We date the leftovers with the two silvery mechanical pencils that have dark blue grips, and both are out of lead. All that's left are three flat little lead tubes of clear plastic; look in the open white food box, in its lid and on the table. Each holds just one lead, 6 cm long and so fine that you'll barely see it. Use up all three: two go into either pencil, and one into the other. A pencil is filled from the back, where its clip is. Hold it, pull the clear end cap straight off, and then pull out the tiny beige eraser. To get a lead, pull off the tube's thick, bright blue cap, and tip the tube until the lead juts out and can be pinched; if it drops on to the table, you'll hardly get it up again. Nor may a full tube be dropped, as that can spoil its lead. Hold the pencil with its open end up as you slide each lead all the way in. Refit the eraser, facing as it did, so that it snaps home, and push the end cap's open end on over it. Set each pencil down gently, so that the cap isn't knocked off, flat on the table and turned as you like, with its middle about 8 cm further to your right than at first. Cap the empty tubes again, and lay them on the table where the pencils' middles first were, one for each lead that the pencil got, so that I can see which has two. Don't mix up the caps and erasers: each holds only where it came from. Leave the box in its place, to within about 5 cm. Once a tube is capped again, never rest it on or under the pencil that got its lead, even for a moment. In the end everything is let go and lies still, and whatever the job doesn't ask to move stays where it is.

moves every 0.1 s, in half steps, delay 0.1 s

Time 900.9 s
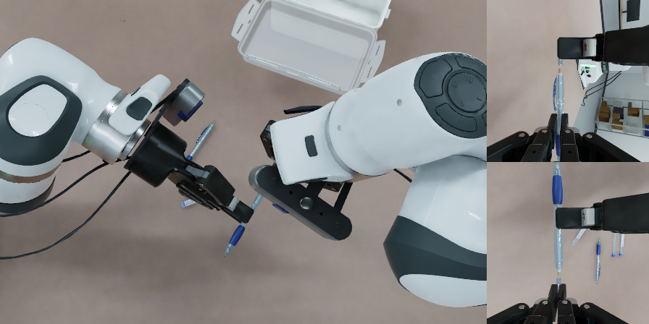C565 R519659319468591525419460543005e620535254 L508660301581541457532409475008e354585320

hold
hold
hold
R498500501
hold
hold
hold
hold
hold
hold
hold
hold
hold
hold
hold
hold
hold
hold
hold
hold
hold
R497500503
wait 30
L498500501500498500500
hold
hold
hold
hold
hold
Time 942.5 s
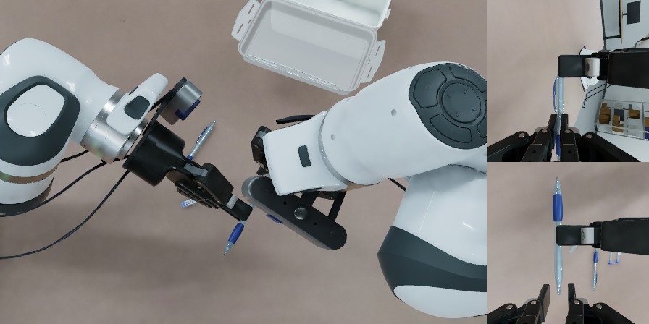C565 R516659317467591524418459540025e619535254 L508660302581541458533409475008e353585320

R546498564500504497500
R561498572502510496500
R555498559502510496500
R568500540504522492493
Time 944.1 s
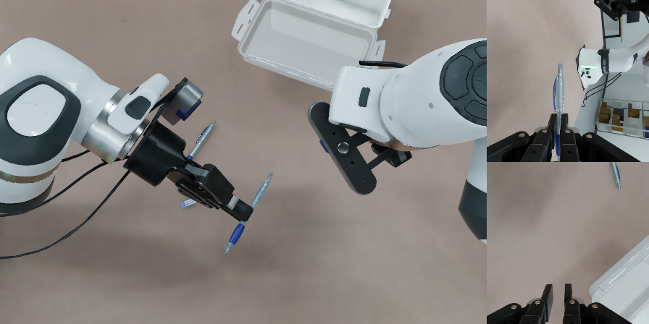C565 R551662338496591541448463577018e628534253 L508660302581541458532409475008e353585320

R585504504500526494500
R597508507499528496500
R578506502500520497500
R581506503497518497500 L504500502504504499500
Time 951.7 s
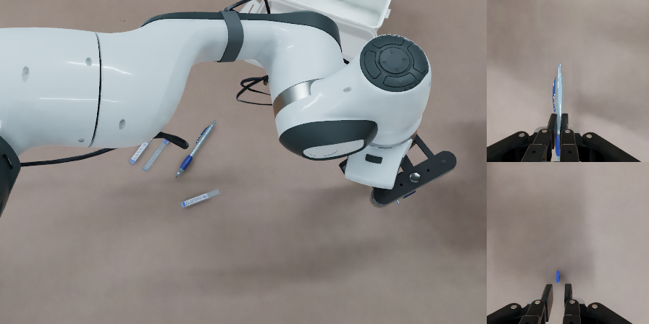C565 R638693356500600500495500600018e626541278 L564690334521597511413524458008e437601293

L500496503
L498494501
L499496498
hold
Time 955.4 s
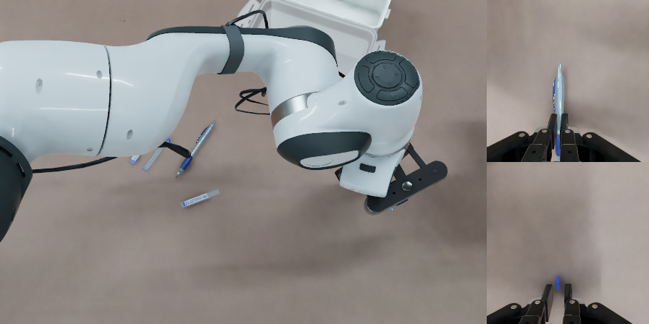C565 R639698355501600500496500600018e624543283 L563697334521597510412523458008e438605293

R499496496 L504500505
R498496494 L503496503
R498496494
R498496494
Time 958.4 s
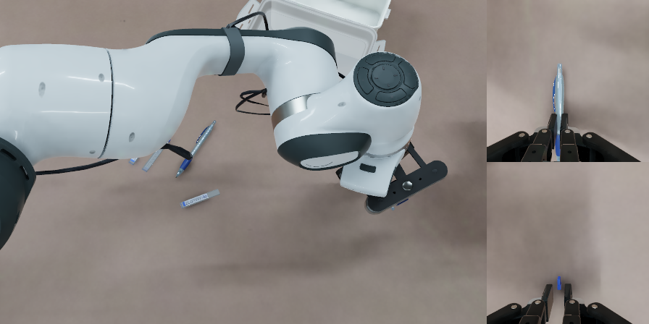C565 R638698355500600499496501600013e624543282 L564697334521597511412524458008e438606292

R501500502500500500494 L500502500499500498507
R501500502500500500495 L503502500499500498507
hold
L503502497
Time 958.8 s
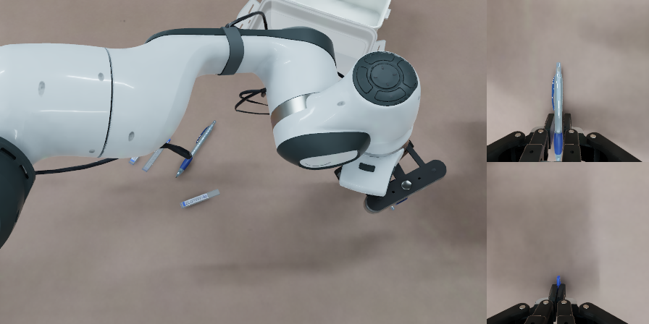C565 R638697355500600499497501600004e624543282 L564697335521597511412524458015e438606292

L503502497
L503500497
L504500499
L504500499
L504500499
L504500499
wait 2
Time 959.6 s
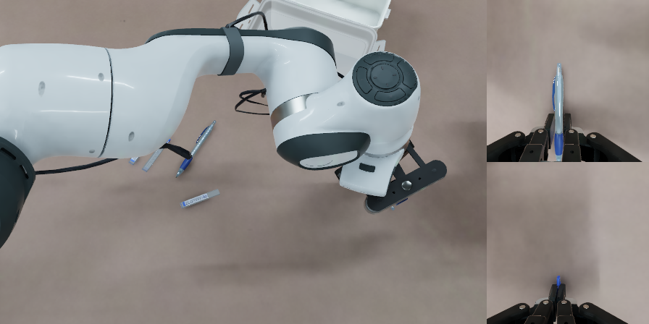C565 R638697355500600499497501600004e625543282 L564697334522597511412524458015e438605293

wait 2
R498490501 L499492498
R498480501 L496482495
R498456501 L495454497498500501507
R500436497 L493428498500500503507
R498418494 L472412495498490504508
R492408491 L447410490497480505500
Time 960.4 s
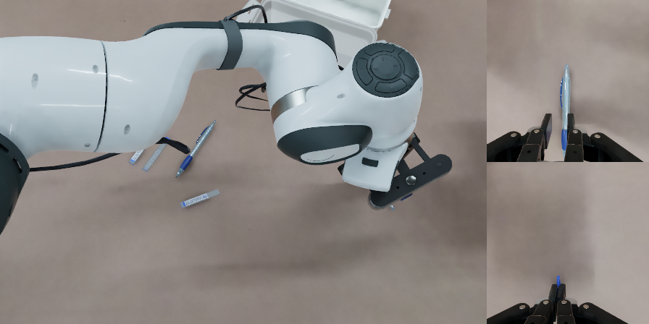C565 R639692356501600500495500600004e627541278 L565692334524597510413526458022e437603293

R490432488 L413436484494464508500
R488460486 L388466479492454512500
R490486485 L402488483493462511500
R494504484 L399500483494460508500
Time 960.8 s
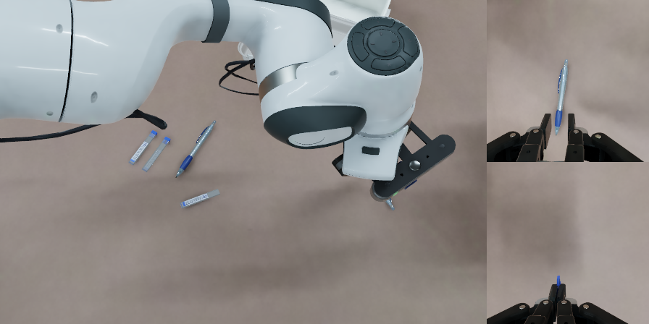C565 R639682357499600501495499600004e633537270 L558683333521597510419523445023e431590296

R496508485497504497497 L399502483494454505500
R497508490497504497497 L419502487497462505500
R496504493 L410498489497458505500
L403494490497454505500
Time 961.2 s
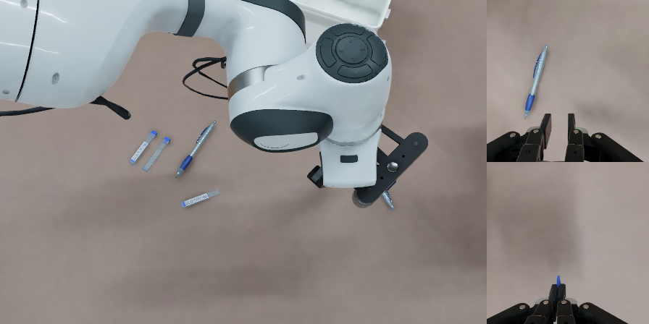C565 R638682355499600500496500600004e633536269 L547684330517598509430519431023e425581298

L421490496498462504500
L411490497498458504500
L405488496497454505500
L422490498498462504500
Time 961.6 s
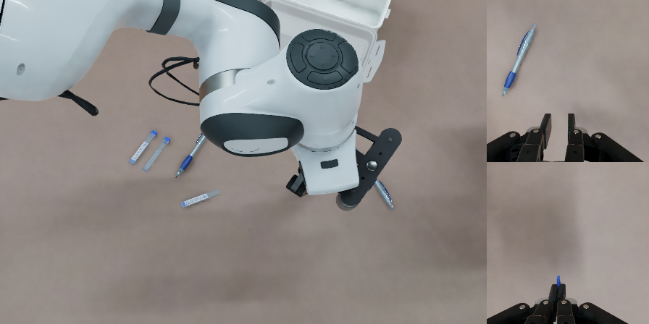C565 R638682355500600500497500600004e633536269 L538684328514599509441516421023e420574298

L417490497498458504500
L410488495498452504500
L428488498498460504500
L419486497498458504500
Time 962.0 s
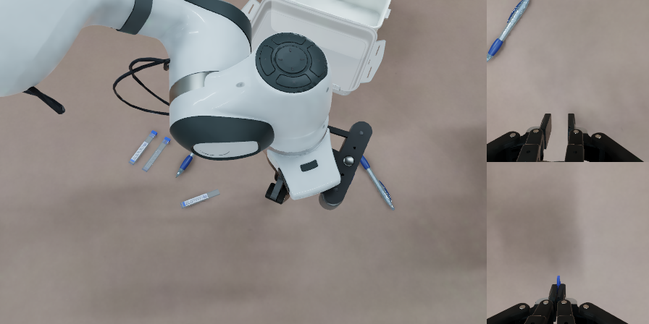C565 R638682355500600500497500600004e633536269 L525685326510599507459511410023e415566297

L414486497498454504500
L429486500500460503500
L421486499500458503500
L414484497500452503500
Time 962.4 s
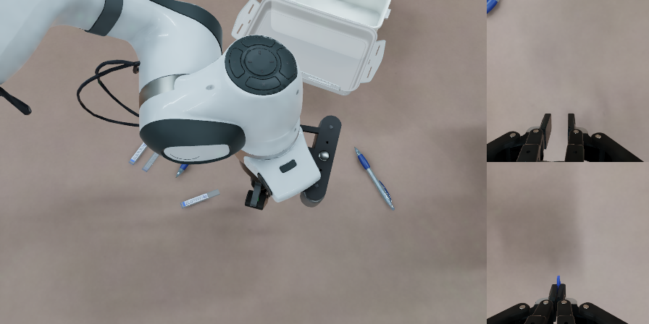C565 R638682355500600500497500600004e633536269 L515686324507600506475507403023e410561294

L430484501500460503500
L422482500500458503500
L416482500498454501500
L433482501500462500500
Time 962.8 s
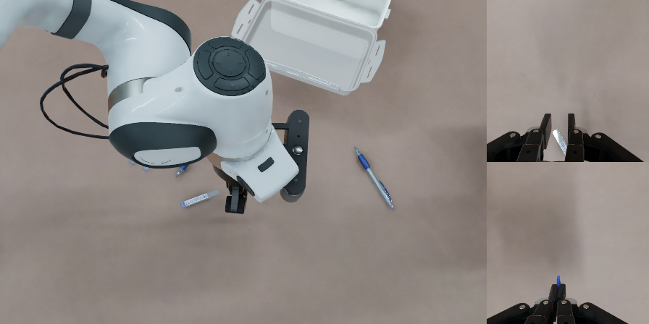C565 R638682355500600500497500600004e633536269 L504686322504600504493504400023e406556292

L425482501500458503500
L421482499500454503500
L438480500501460502500
L436480502501462502500
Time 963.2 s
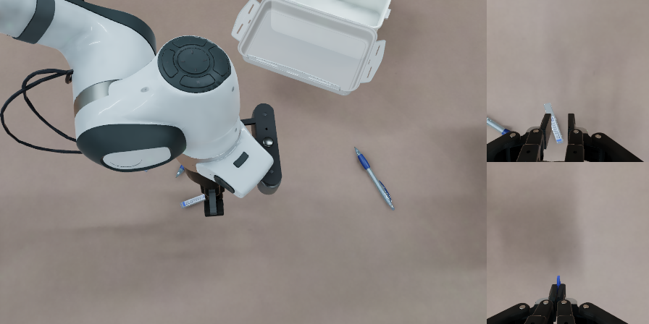C565 R638682355500600500497500600004e633536269 L494687320501600501511501401023e402551289

L440480503501462502500
L444480502501464502500
L453480506503468500500
L467488507503476500500
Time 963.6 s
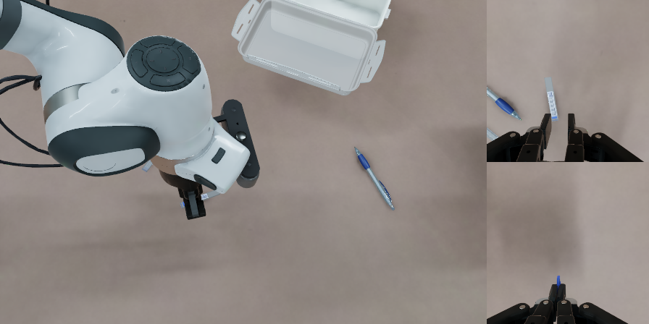C565 R638682355500600500497500600004e633536269 L485687318500600499526499403023e399548286

L478494508504480499500
L486498509504484499500
L492500512504486499500
L493500514504486499500
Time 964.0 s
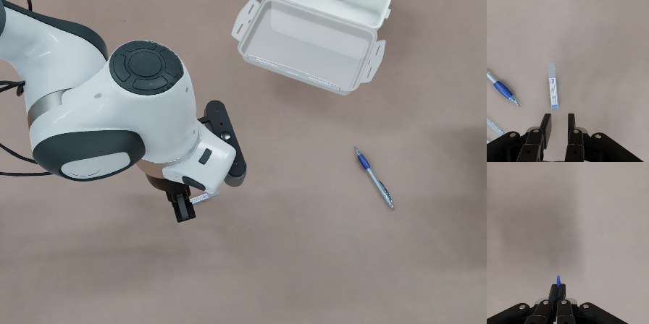C565 R638682355500600500497500600004e633536269 L481688317499600498532498405023e397546284

L496500514504486499500
L499502514504488499500
L502498514504490499500
L506496513504492499500
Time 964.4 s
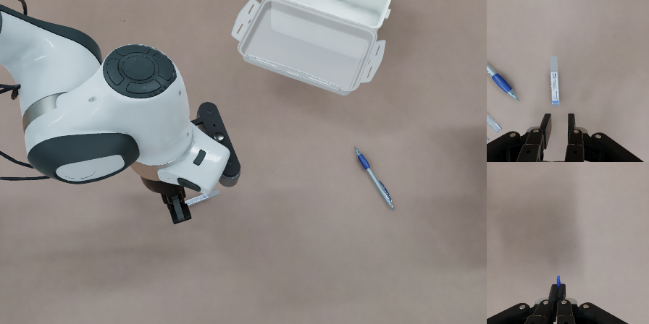C565 R638682355500600500497500600004e633536269 L479690317499600498535498406023e397546285

L509492514506492498500
L510492515506492498500
L510492515506494498500
L509490516504494499500
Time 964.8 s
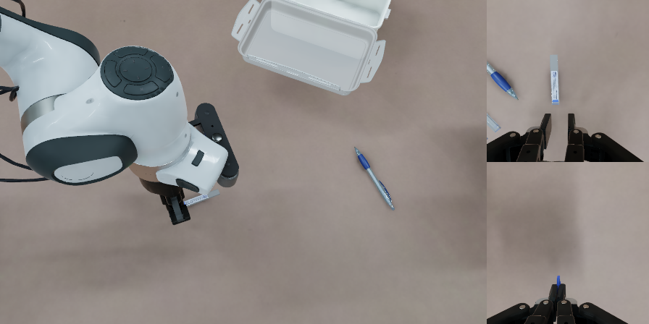C565 R638682355500600500497500600004e633536269 L478691317499600498536498407023e397546285

L509490514504496499500
L507490512
L508490509
L505492506
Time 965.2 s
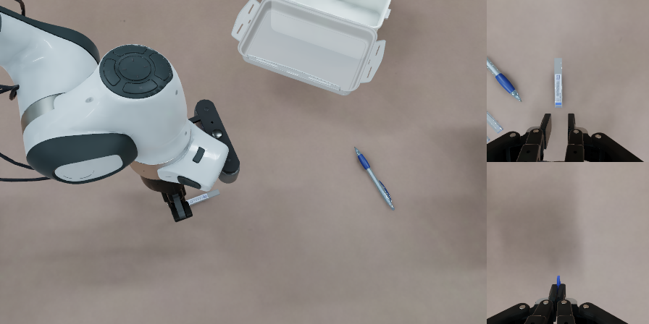C565 R638682355500600500497500600004e633536269 L479690318500600499538499408023e398546284

L501494504
L498498501
L496502501
L494502500
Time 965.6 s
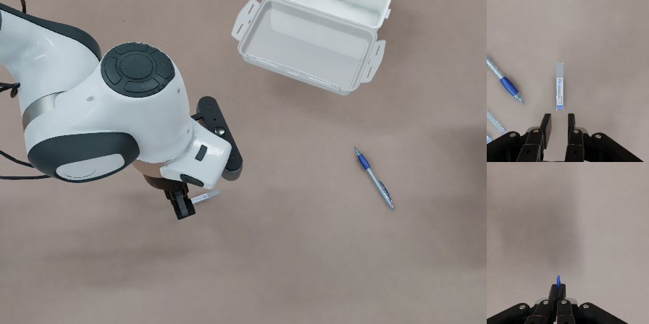C565 R638682355500600500497500600004e633536269 L480689319501600500538500408023e398546284

L496502498
L496502498
L496502498
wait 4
L507510502
L514518504
L521526509
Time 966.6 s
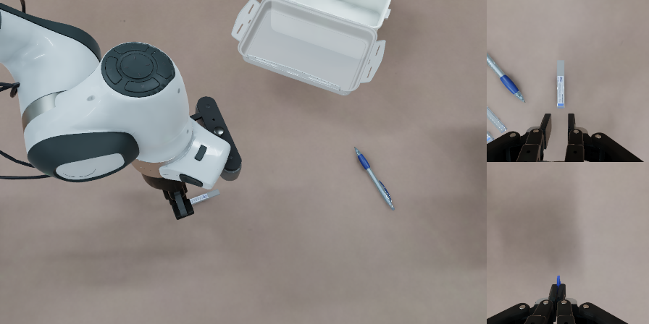C565 R638682355500600500497500600004e633536269 L479689319500600500538500408023e398546284

L527534511
L533540511
L535542510
L532538507
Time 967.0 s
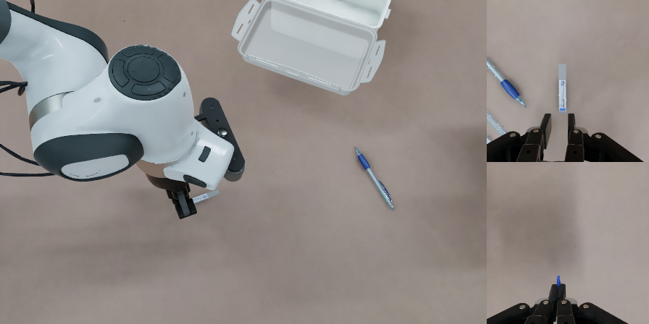C565 R638682355500600500497500600004e633536269 L481691320499600501537501407023e399547285

L525534505
L521532503
L517528504
L515526503
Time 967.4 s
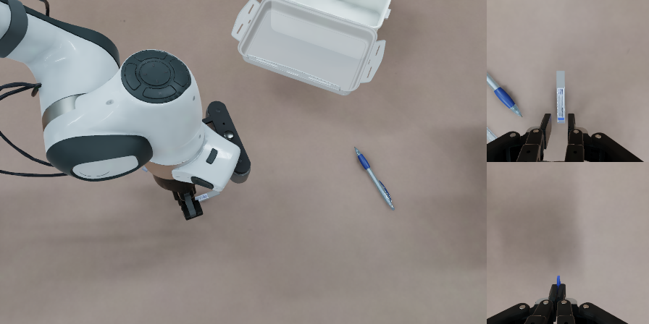C565 R638682355500600500497500600004e633536269 L482694321499600500537500407023e401550288

L515524503
L517522501
L517520501
L518520503
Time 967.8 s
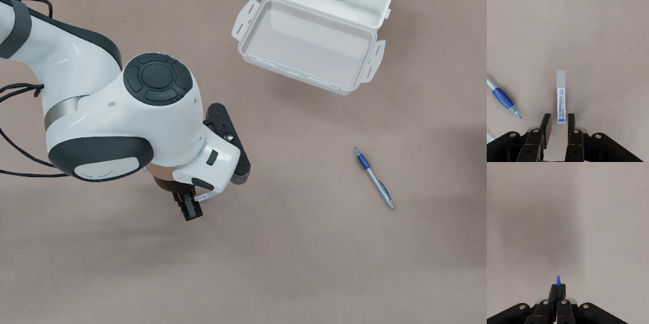C565 R638682355500600500497500600004e633536269 L482696321498600500537500407023e402551289

L518520503
L518520503
L520520502
L520520502
L517520501
L511516501
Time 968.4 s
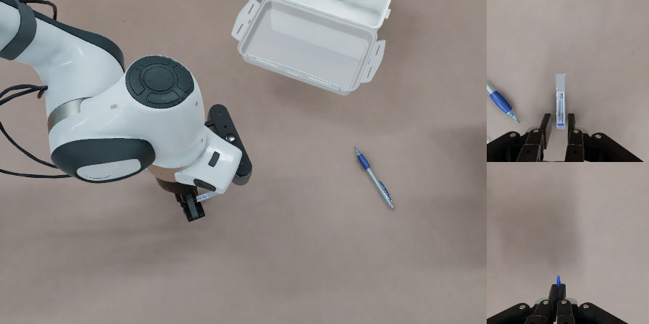C565 R638682355500600500497500600004e633536269 L483697321499600500538500407023e403552289

L506510500
hold
hold
hold
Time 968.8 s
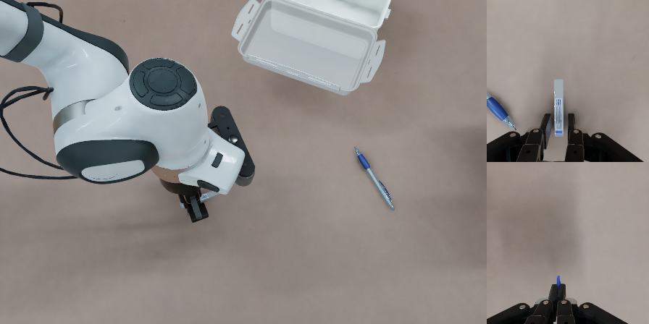C565 R638682355500600500497500600004e633536269 L484699321500600500538500408023e403553291

L500500500500500500490
L500500500500500500490
L500500500500500500486
L500500497500500500495
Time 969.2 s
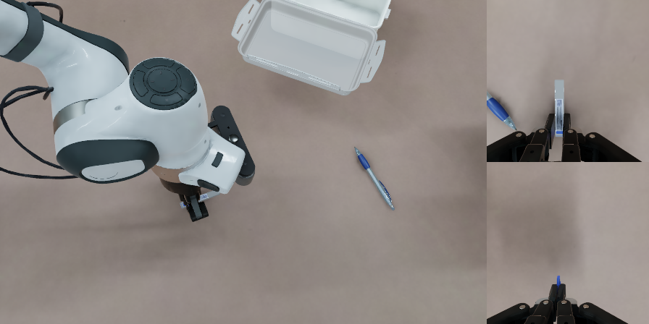C565 R638682355500600500497500600004e633536269 L484699321500600500538500408013e403553291

hold
hold
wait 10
R476494497503498497497 L497474500
R451488492509494495497 L497448500
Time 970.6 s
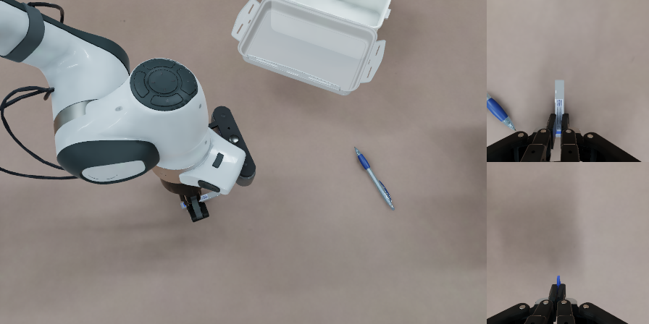C565 R638682355500600500496500600004e633536269 L484699321500600500538500408010e403553290

R423480483513492494497 L500424497496498498500
R401472476517492496497 L502402496493496495500
R391468466519492497497 L496390498492496494500
R391466461518492500497 L493404495487494490500
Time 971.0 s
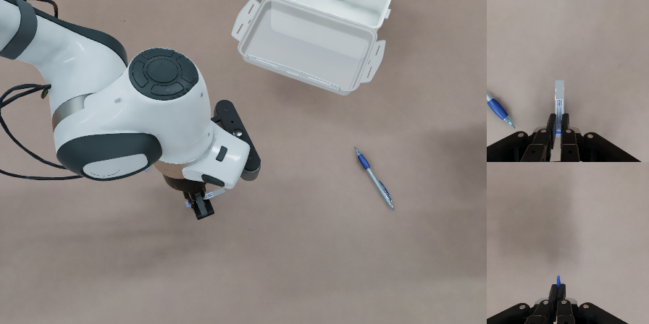C565 R630681355505600504491496600004e633536266 L487692320503600498540497408010e401551289

R393466460518492500497 L493424488484492487500
R396466460518492500497 L495444481480490485500
R422476466514496501497 L490462482484494490500
R422476466514496501497 L495468481483494486500
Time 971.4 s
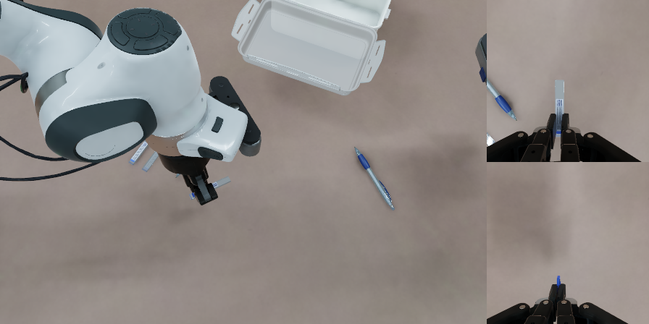C565 R615676352508599513485488598004e635534260 L490683319510599491545487412010e396547286

R420476468516494500497 L500466482481492484500
R409474467517494499497 L506464479479490478500
R426480468514496501497 L501468486486492483500
R425478467513496503497 L504470486485492482500
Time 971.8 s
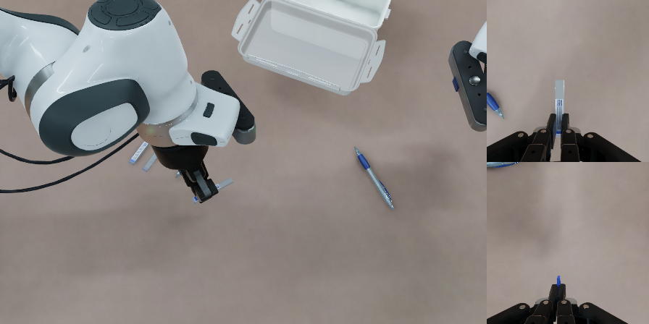C565 R605673350510597520481482596004e635534256 L491680317518597482549476416010e393546287

R422476466514494501497 L507470484483492480500
R412472464516492500497 L515466480479490478500
R428478467513494500497 L511472485485494482500
R426478465513494500497 L514474486483492480500
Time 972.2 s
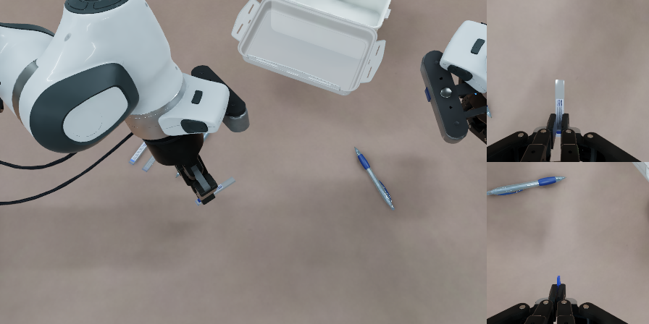C565 R593670348510596527476476594004e634533254 L492677315526593476551465421010e390546288

R426476468512492498497 L519474482481490477500
R416472469513490497497 L522472479478490474500
R434476474512494498497 L516478484482492479500
R429474478512490498497 L517476486482492479500
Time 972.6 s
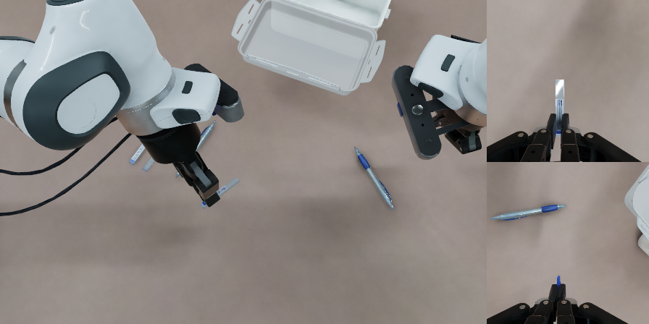C565 R582668344509594533471471591004e633533252 L495674313535589470553455428010e386547290

R424474481512488498497 L521474485481490477500
R412472480512484498497 L526468481480490473500
R429478481510488499497 L521472485484492477500
R425480482507482502497 L521470485482492476500
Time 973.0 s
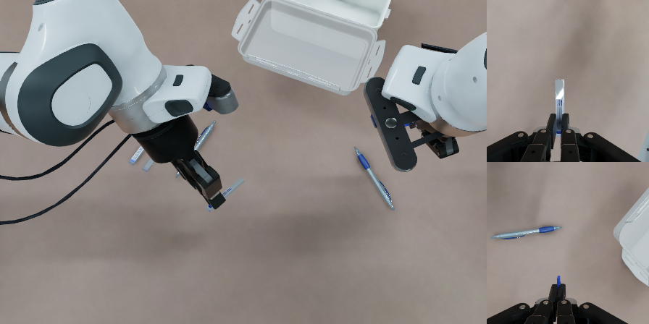C565 R572664342507592538464467587004e632533251 L497672311544583465553445435010e382549294

R421484483505478503497 L523468484480488473500
R413484484505474503497 L524464482478488471500
R402486483502462506497 L529460478474484467500
R396492485498454507497 L532456476469482463500
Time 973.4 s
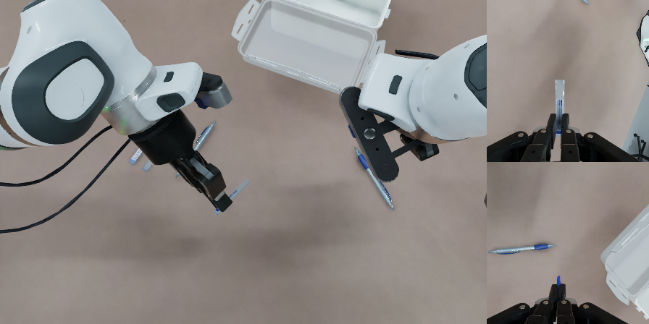C565 R561660340502591542455463582004e631533250 L500670309554575461551435444010e377552299

R396498488493450511497 L536450475465480459500
R396504488489450512497 L538446473465478456500
R397508490489450512497 L541442474464476454500
R399510491489450512497 L542438475463476453500
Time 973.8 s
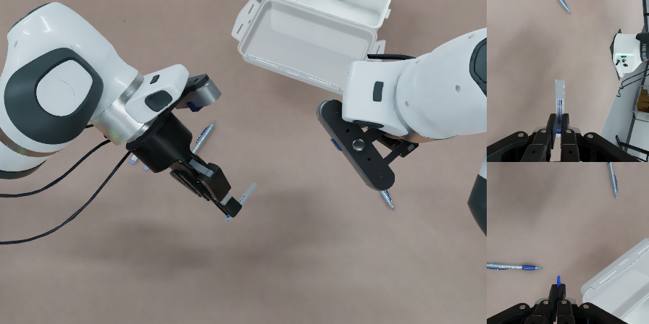C565 R548657338488591539437462568004e630534251 L504667306567560457546420461010e369561308

R397510490489450512497 L531444481473484462500
R396508491490450513497 L521452490484490472500
R402510473493460511497 L511458501492494481500
R408512459496470508497 L504462505498496488500
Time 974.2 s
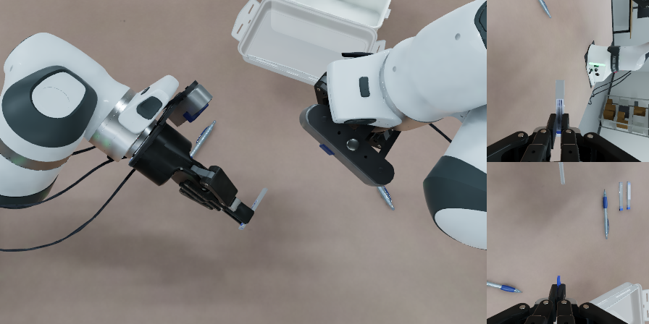C565 R535656336473592529423461551004e626534254 L508664302578544456537410476010e361575317

R421514449497480505497 L500466506504498492500
R435516448495488504497 L500468506505498493500
R448514450497496503497 L497474505503498495500
R457514458 L493488501
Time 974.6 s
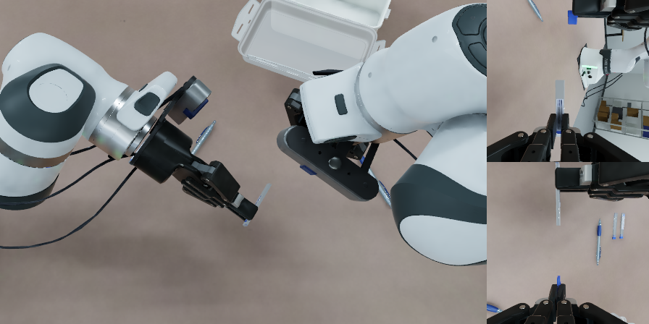C565 R526656329468592525418460542004e623535254 L510660303580541456534409477010e359577318

R465514464 L490498498
R470514470 L492504496
R474514475 L496504498
R476514478
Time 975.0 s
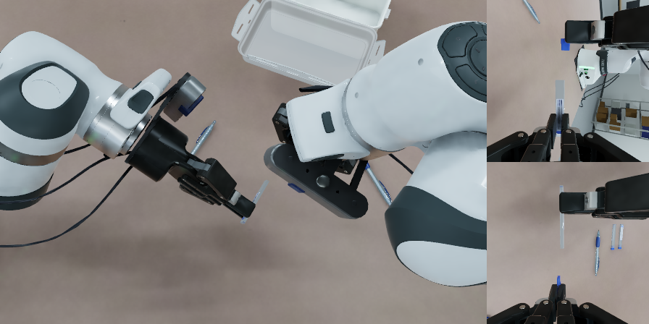C565 R522657324468592524418460542004e622535253 L509659303581540457533408477010e358577317

R476516478
R476516478
R478516480
R480516483
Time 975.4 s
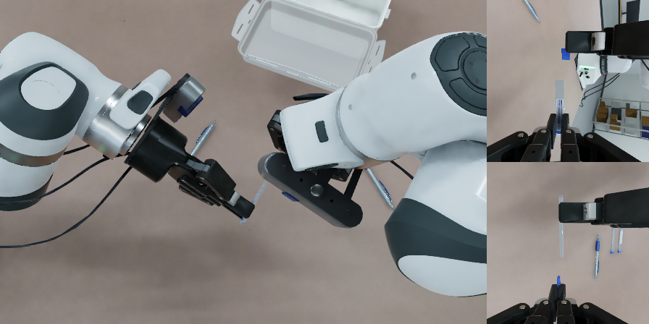C565 R521657321468592524418460542004e622535253 L508659303581540457533408477010e357577317

R484514487
R485514492
R486514493
R486514493
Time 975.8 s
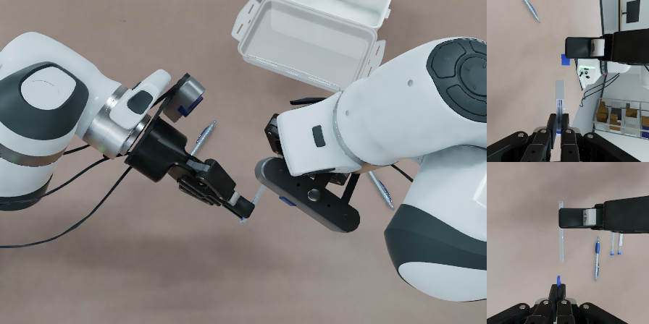C565 R520657320468592524418460542004e622535253 L508659303581540457533408476010e357577317

R486514493
R488512495
R490510498
R494504502
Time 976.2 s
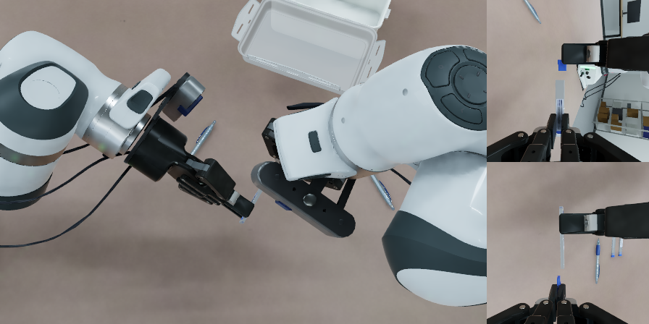C565 R519658319468592524419460543004e621535254 L508659303581541457533409476010e358576317

R497500505
R500496506
R503496503
R504498502
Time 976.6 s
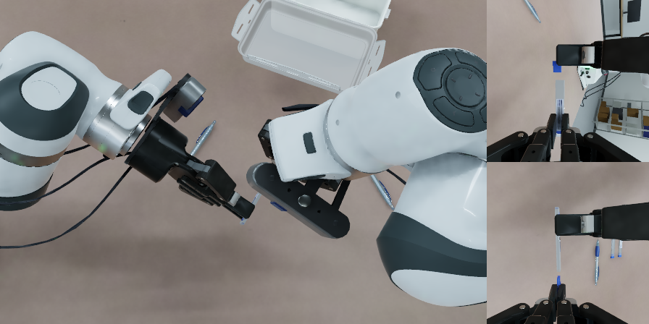C565 R518659320467591524419460543004e620535254 L508659303581541457533409476010e358576317

R504498499
R504500499
hold
R503500497
R503500497
R503500497
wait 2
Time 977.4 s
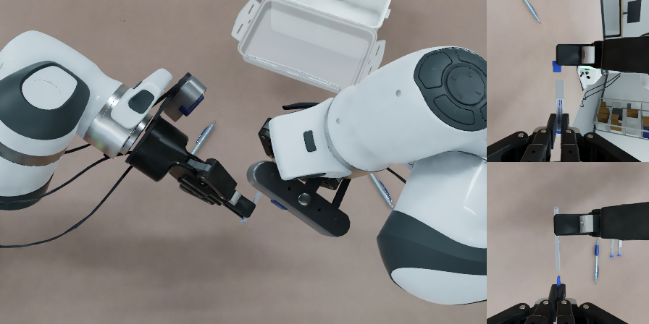C565 R518659320468591524419460543004e620535254 L509659303581541457533409476010e358576317

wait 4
R502498496
R500498494
R502496493500498500497
R501496492
R501496492
R501494492
R502494493
